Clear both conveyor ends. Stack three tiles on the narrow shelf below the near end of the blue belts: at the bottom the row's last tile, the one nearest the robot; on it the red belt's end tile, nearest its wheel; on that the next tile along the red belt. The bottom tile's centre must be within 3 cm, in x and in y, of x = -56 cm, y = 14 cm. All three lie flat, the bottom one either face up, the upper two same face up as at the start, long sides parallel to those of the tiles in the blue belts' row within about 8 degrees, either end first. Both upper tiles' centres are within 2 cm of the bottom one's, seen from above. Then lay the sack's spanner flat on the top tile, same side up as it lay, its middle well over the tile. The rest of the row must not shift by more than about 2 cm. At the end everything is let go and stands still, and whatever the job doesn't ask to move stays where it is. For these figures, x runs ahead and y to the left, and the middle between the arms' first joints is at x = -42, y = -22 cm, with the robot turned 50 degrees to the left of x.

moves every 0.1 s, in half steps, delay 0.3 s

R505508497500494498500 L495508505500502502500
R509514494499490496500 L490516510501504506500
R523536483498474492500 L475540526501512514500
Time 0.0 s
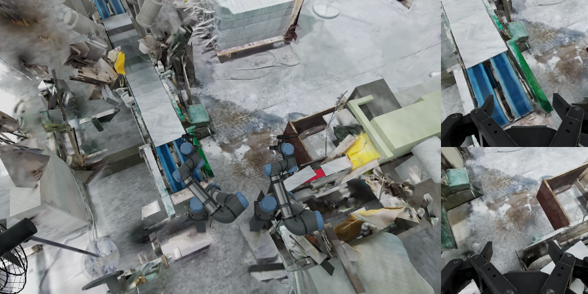C564 R621985484501588548600500497088 L455982485498587549600502499087

R532550475496464491500 L465556536500518520500
R549576463495444485500 L446584556500526531493
R558590457494434481500 L438598564501530535493
R571612448495418475500 L430614574502534540490
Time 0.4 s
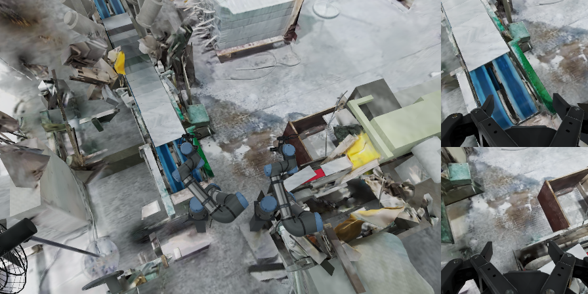C564 R625990482498588547599496511088 L451988489495587549599510493087

R576620443492412473500 L428616575502534540500
R581626440492406473500 L426618577503534542493
R583626440492406473500 L426618577500534541500
R583626440492406473500 L426618577501536543492
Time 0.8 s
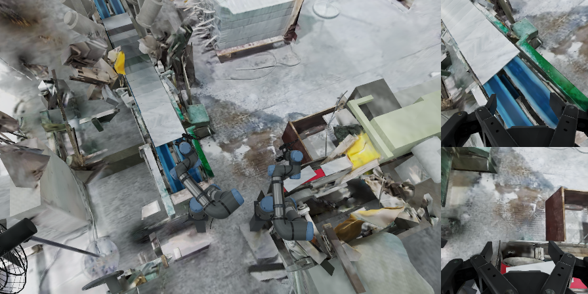C564 R635999474491591541586486549088 L441999500486584552592530476079

R581628438492406471500 L426618577501536543500
R581626438492408473500 L426618577503536542492
R583628438492408473500 L426618577502534540500
R578616443493414475500 L428618576502534540493
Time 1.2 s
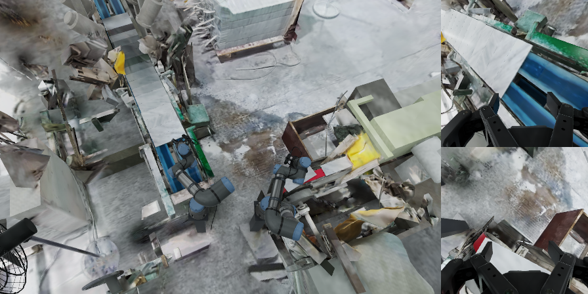C564 R650999463486595530540478589088 L427999515476578558573554458072

R571608448493420475500 L428618576500534541500
R556586457494436481500 L436618575501528533494
R548574465495448485500 L440614576501522526500
R532546477496466491500 L456604564501512514500
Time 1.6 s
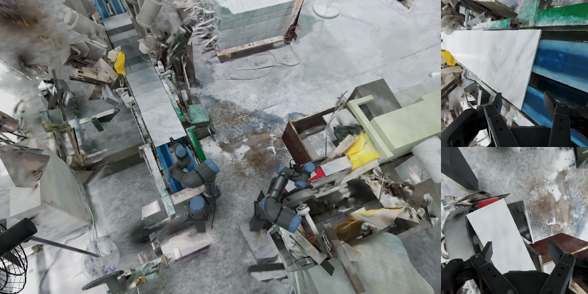C564 R664999453489598518482480596088 L414999529470570565546570446064

R521532485498478492500 L465592556500508508500
R509512492499490496500 L480564539
R503508495 L485544528
L495518513
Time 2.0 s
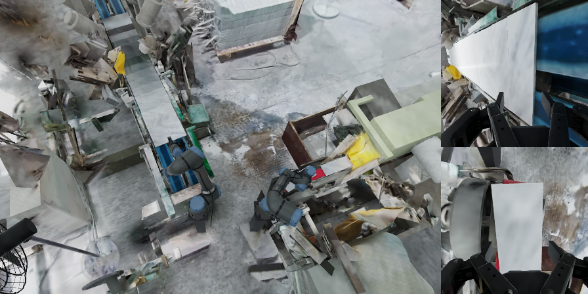C564 R672999447494599512452486587088 L404999541468565569528576441059

L497506507
hold
hold
hold
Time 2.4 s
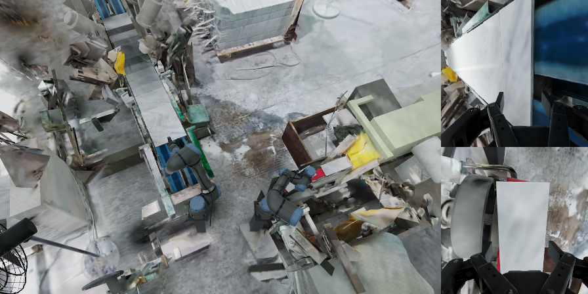C564 R673999446494599512449487585088 L402999546469565569527576441059

R496512499 L496508509
R491524496 L491518516
R482546494 L486538530
R478560490 L482550539
R482552494 L482550543
R491536496 L484542538
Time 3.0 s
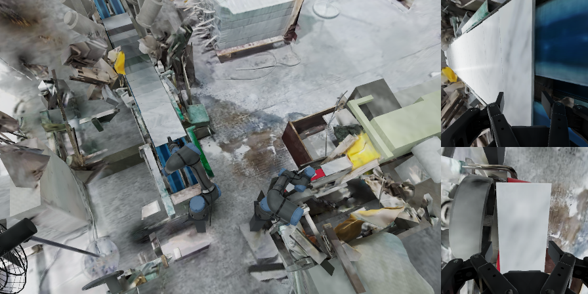C564 R672999446495599512449487585088 L400999548469565569527576441059

R498520500 L485532534
R498520498 L484532532
R496510503500502500500 L488516523
R495504505 L493502516
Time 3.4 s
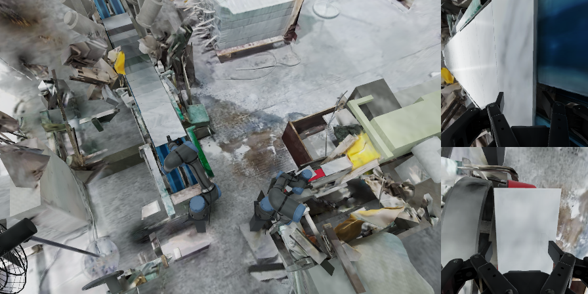C564 R669999445495599512449487585088 L397999555469565569527576441059

R494500509 L497488507502500502493
R494500509500502500500 L497482505502500502493
R493500514500508500500 L500480498505500503487
R491498516500512500500 L503480495505500503492
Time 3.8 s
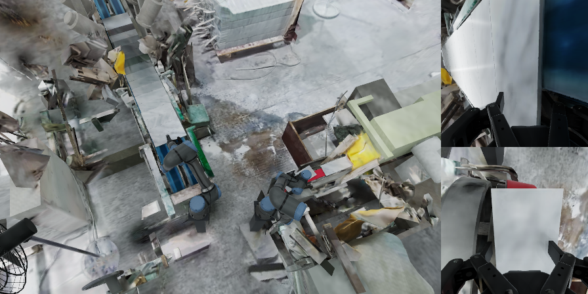C564 R669999445495599512450487586088 L396999559469565569527576441059

R488498521500514500500 L503474493509500504481
R488496521500514500500 L503470495511500504487
R490496519500514500500 L501468496511500504473
R491496516500512500500 L500464498511500506482
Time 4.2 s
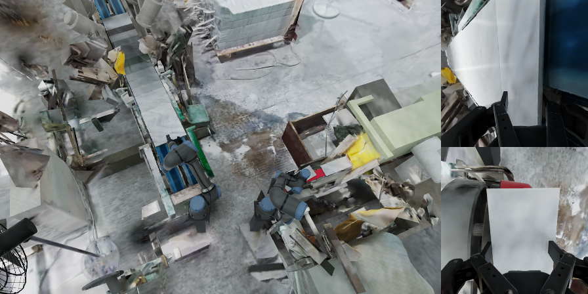C564 R667999448495599512455487588088 L396999558467562571525579444046

R497492507500506500500 L498468500511500506466
R502488498 L498472502511500506479
R503464495 L500486502507500503481
R502444498 L500496500502500500490
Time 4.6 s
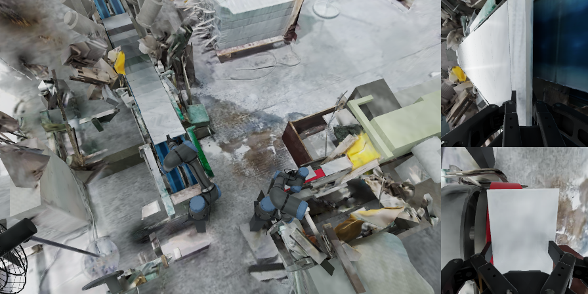C564 R666999451496599512461488591088 L396999558466556575523583449020

R515434505 L500500498500500500490
R530442508 L500500498500500500490
R568464520
R594484529502502500500
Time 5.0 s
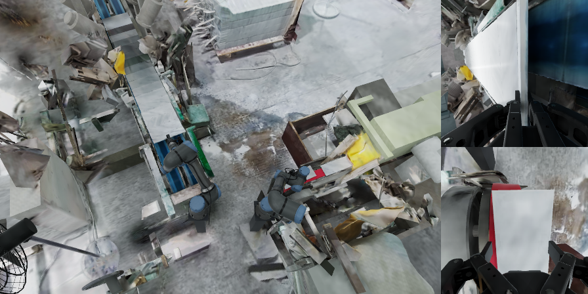C564 R666999450496599512462488592088 L396999559465553577522585452010

R633498541
R651498548
R666498553500502502500
R666500551
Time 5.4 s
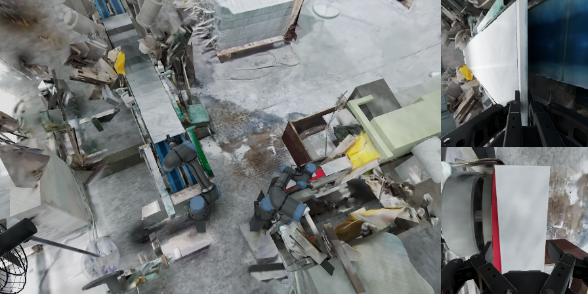C564 R679999454497599512462487592088 L396999558465553577522585452010

R668500550500504500500
R668498550
R668498552
R668500550498502502500
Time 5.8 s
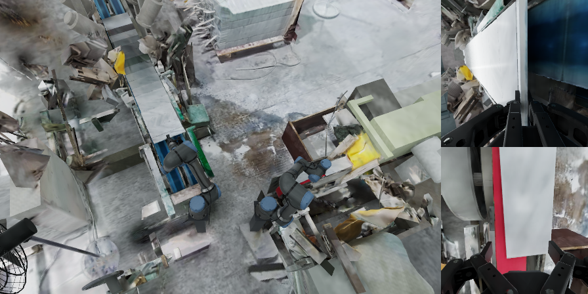C564 R709999463496599513463487592088 L396999558465553577522585452010

R666500551
R666500551
R644500545
R625500539500502500500
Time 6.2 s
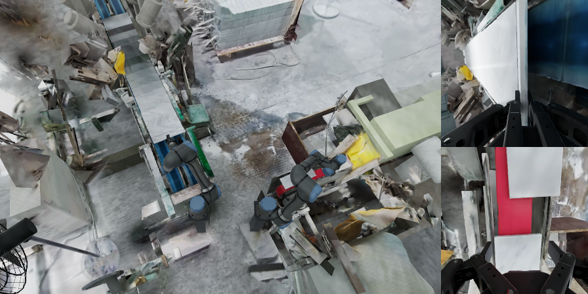C564 R744999473496599512465487593088 L396999558465553577522585452010

R581500526
R555500517
R522502506
R511500502
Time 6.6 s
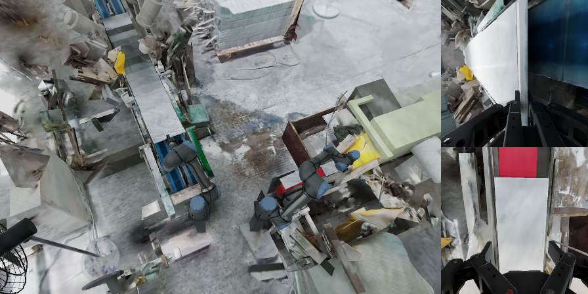C564 R765999480496599512466487593088 L396999558465553577522585452010

hold
hold
R500512502 L502488498
R503522504 L504474497
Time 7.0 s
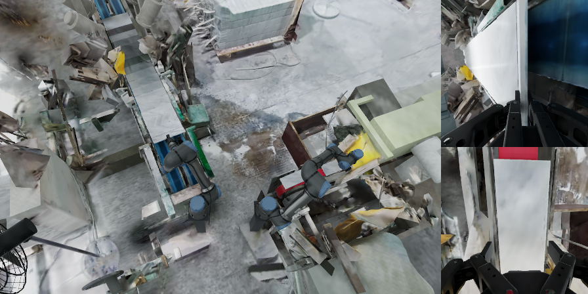C564 R770999482496599512466487593088 L396999558465553577522585452010

R505542505 L503452493502500500490
R505556505500498500500 L505438493504500501490
R503550504 L516418490513504503490
R500534502 L529406492522510506490
R498520500 L561410497534526507490
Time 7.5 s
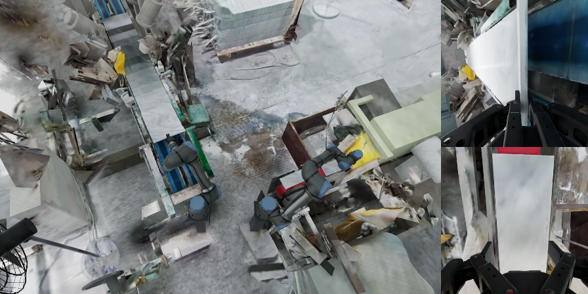C564 R771999482497599512466487593088 L396999558465552578521585453010

R498520500 L582420503540538508490
R496512503 L616426508549554510490
R497506507 L630420507555560509490
R496500509 L647434510548566506490
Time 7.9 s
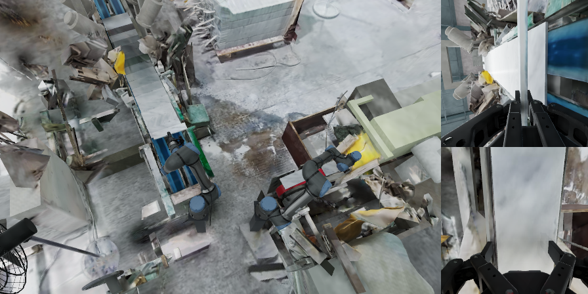C564 R771999482497599512465487593088 L403999557471538588514593465010

R496500511 L646446514537564502490
R493498516500502500500 L654474521520564500490
R494496520 L660486521510564500490
R492496522502504500500 L665500514502568500490
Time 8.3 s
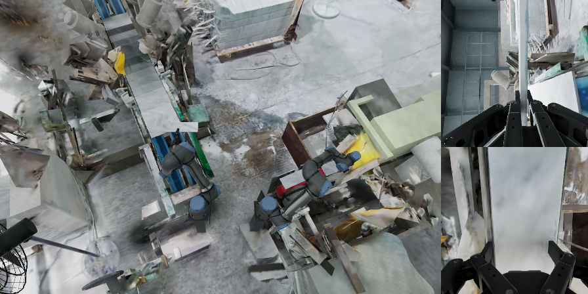C564 R771999483496599512465487593088 L431999558512504599500600496010

R491494526502504500500 L664500504500568500490
R491496524 L663504486500572500490
R489494525500504500500 L662502472500574500490
R491494524500504500500 L655504449498578500490
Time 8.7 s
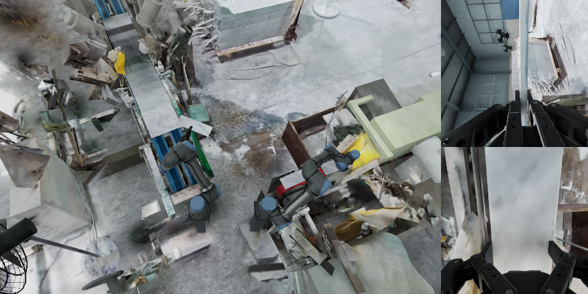C564 R770999486497599513467487594088 L461999561552500586500600500010

R491494524500506500500 L652502435498582498490
R493494526 L635502414498586500490
R491498524500504502500 L623500405500588500490
R493498524502504502500 L593504390498590500490
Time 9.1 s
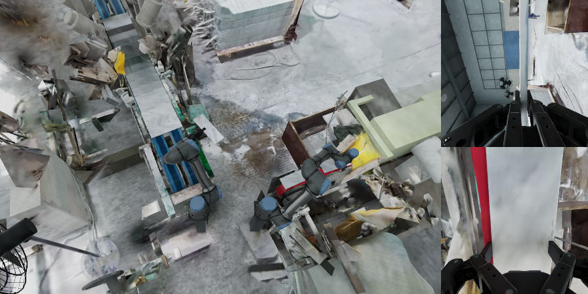C564 R769999489497599512470488594088 L486999554582500557500600500010

R492500522 L578502383498592498490
R496494511 L541502383498592498490
R498488500 L521500385498592500490
R499464494498500500500 L489502398498590500490
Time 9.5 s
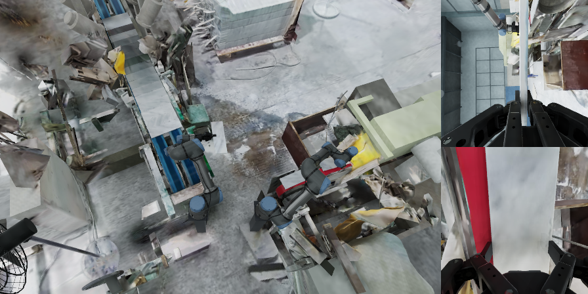C564 R768999493497599513472487595088 L507999536600500504500600501010

R501440494 L475500409498590500490
R492432483491498496493 L461500433498576498490
R484440473484496491493 L458500447498566500490
R468462445464490485471 L467500468498542500490
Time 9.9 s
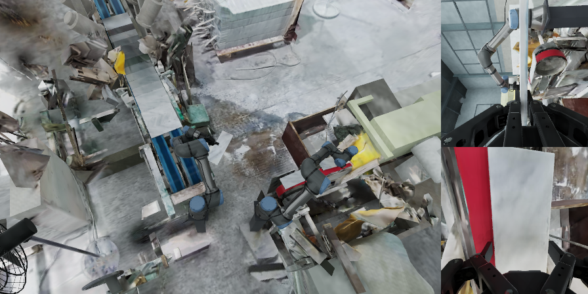C564 R767999493497599512473487595088 L510999515585501448499600501010

R458478425451486480477 L479500480498530500490
R444478399431478472460 L492498493498512498490
R439466386421476466472
R438438382411472455477
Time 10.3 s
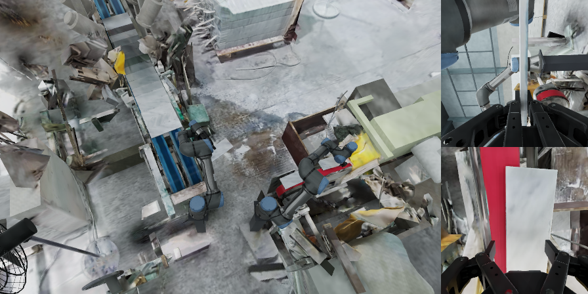C564 R764999486503600498469503595071 L503999506560501420499600501010

R443422385408472450492
R444400408406470444500
R444392428410472441500
R440390466420470441500
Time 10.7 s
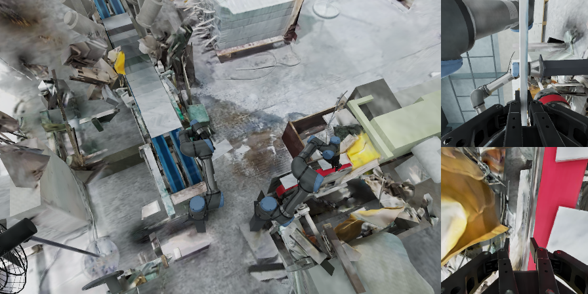C564 R752999463534578447463563568035 L503999505557500418500600500010

R442400486432472447500
R460436502458480466500
R470456525472472475500
R473464549479460478500
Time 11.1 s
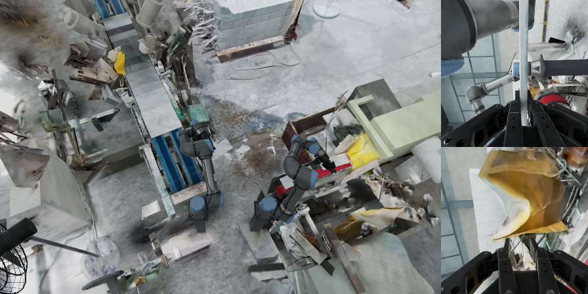C564 R742999454562530427482595525035 L503999505557500418500600500010

R467472595483434479500
R470486621491420488500
R450500652497406496500
R432502663500400500500
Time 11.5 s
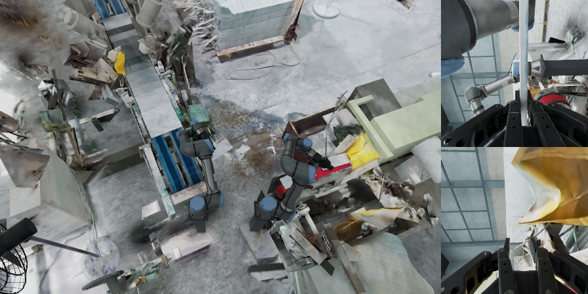C564 R736999461582502443499600501035 L503999505557500418500600500010

R396502667500400500500
R378502659500402498500
R350502640500408500500
R337504626500412500500
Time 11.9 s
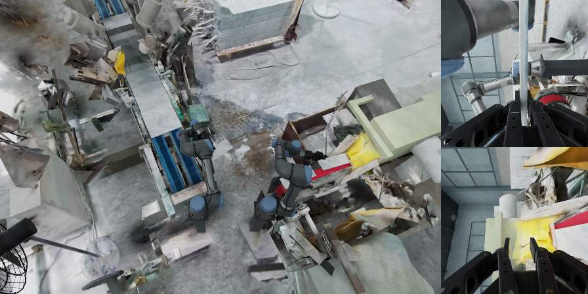C564 R727999486600500494500600500035 L503999505557500418500600500010

R319502602500416500500
R312502587500418500500
R303502564500422502500
R301502556502424502500
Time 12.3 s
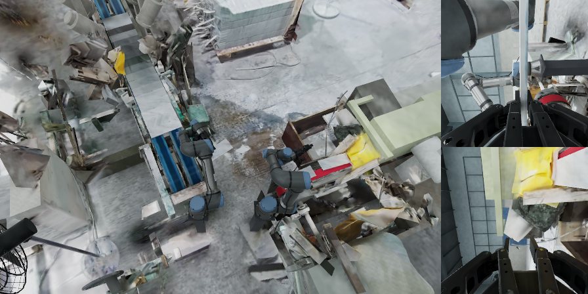C564 R699999512587500550500600499035 L503999505557500418500600500010

R299502553500424500500
R299502555500422500500
R297502553500422500500
R296504549500420500500
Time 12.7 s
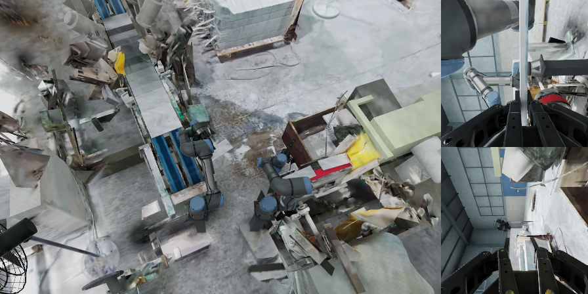C564 R664999524552500585500600500035 L503999505557500418500600500010

R294502531500418500500
R295502515500416500500
R296502482500416500500
R298502465500416500500
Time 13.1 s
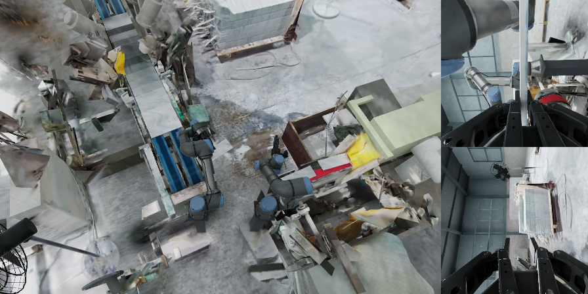C564 R627999534504500600500600500035 L503999505557500418500600500010

R305502431500414500500
R314502411500412500500
R338502381500412502500
R354500369500412502500
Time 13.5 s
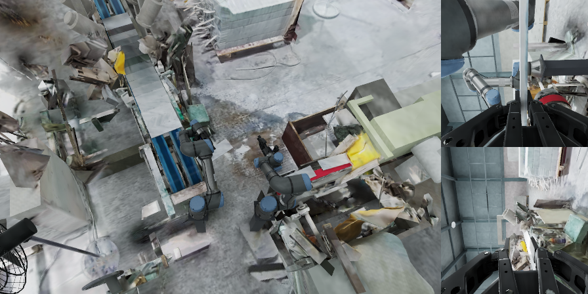C564 R589999530452500588500600500035 L503999505557500418500600500010

R381502372500420500500
R396500387500428500500
R410502423500444500500
R414500453500452500500
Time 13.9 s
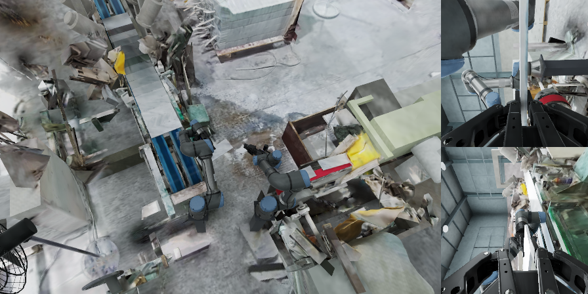C564 R560999509413500549500600500035 L503999505557500418500600500010

R433500483500470500500
R452500494500480500500
R475500499500492500500
R488498501
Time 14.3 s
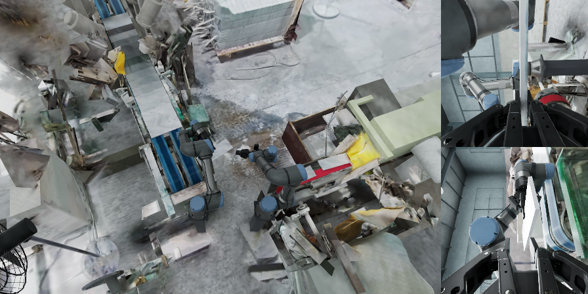C564 R543999496401500515500600500035 L503999505557500418500600500010

hold
hold
hold
R494508501
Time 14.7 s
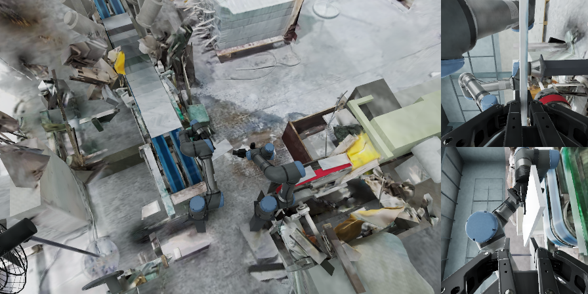C564 R539999495400500509500600500035 L503999505557500418500600500010

R486518501502500502500
R472538504504498501500
R464550505507498503500
R457544507
R454530506
R450512504
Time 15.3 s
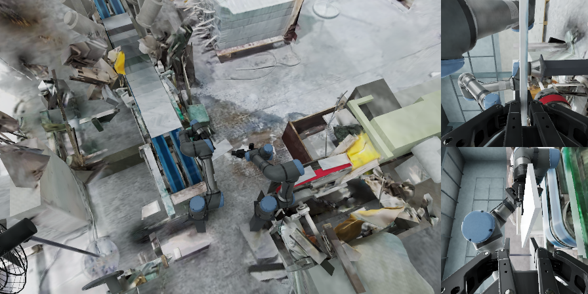C564 R536999496400499509499600502035 L503999505557500418500600500010

R448506505
R450498504
R452500504
R462500504500500500494
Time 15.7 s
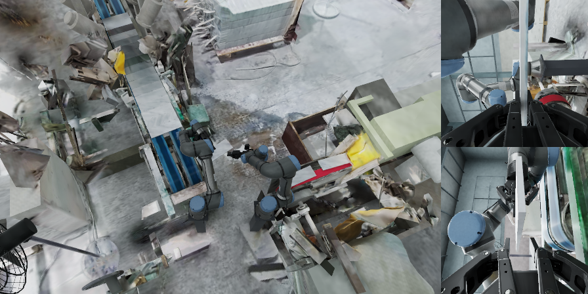C564 R527999497400498508499600504035 L503999505557500418500600500010

R470500502500500500494
R486500501500500500467
R494500501500500500472
R500500502502500500474
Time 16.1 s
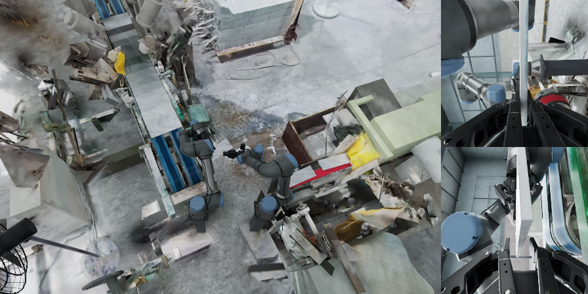C564 R519999497400498508499600504031 L503999505557500418500600500010

R500500502502500500490
R500500502500500500490
R500500502500500500490
hold
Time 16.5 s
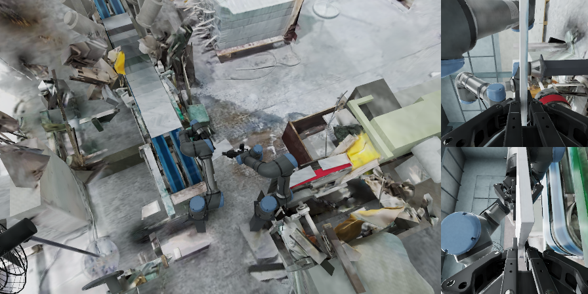C564 R518999497400498508499600504011 L503999505557500418500600500010

hold
hold
hold
hold
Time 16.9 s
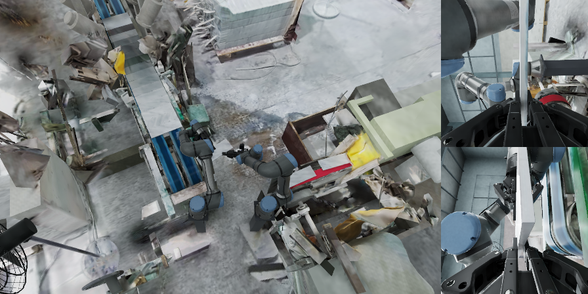C564 R518999497400498508499600504011 L503999505557500418500600500010

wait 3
L500500500500500500515
L500500500500500500515
L495500507500500500533
L491502514500500500525
L473500538500500500531
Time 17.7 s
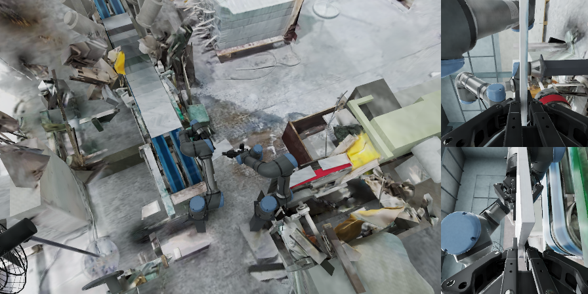C564 R518999497400499508499600504011 L503999505557500418500600500018

L457500556500498500520
L448480552502492500517
L445464532500486500506
L437426509500476500500
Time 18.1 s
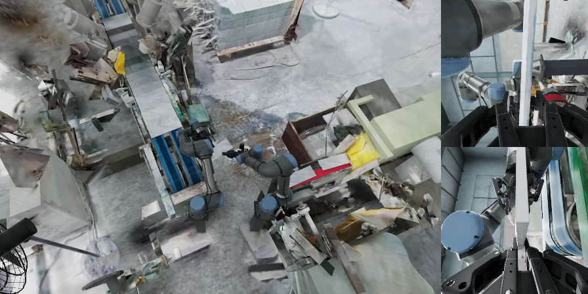C564 R518999497400499508499600504011 L500999510557500418500600500048

L427404501500468500500
L401372488502454500500
L384362482502446500500
L353350463502434500500
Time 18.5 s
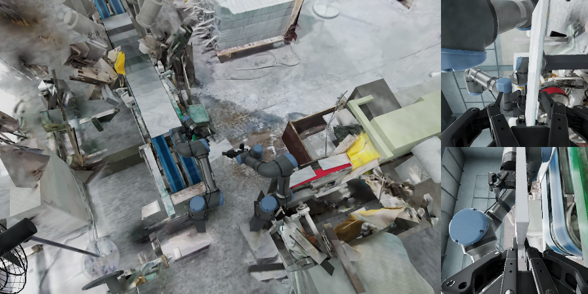C564 R518999497400499508499600504011 L487999515567499426500600499060

L339352452500426500500
L327360434500420500500
L329372424500420500500
L334390408502420502500
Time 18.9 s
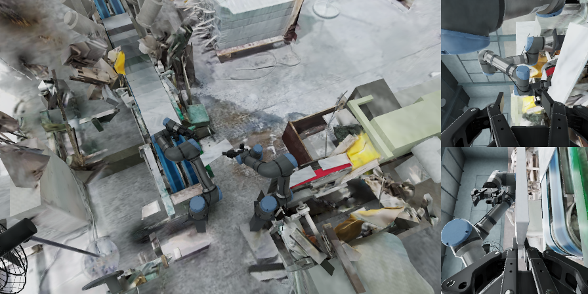C564 R518999497400498508499600504011 L463999510591500457501600500060

L340400401502420502500
L348416389500418502500
L354424380500418500500
L364438367500418500500
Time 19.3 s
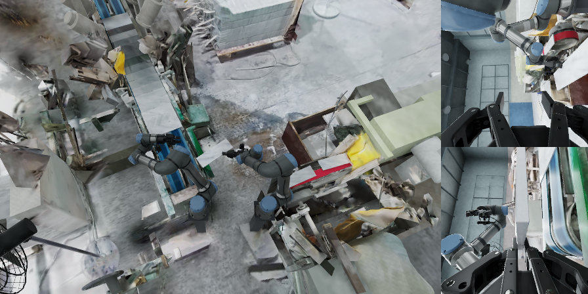C564 R518999497400498508499600504011 L435980497600500501500600501060

L371444362502420500500
L381454351500418500500
L388458346500418500500
L399466333500418500500
